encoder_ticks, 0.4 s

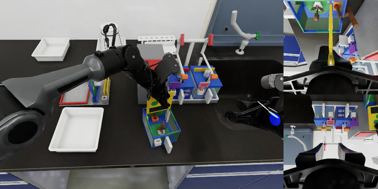R joints 4 42 -32 1 28 0, 253 -289 276, 84 4 -55, -5 100 -1, 30. L joints -40 123 -105 -26 49 48, 369 -103 181, 15 -59 -79, 97 25 0, 5. Camera 2 -3 604, 66 -3 -75, -2 -100 3
2092,2520,1684,2056,2367,2045,30,1595,3449,850,1754,2609,2598,5

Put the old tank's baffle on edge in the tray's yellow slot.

2092,2520,1684,2056,2367,2045,30,1592,3448,832,1768,2627,2581,0
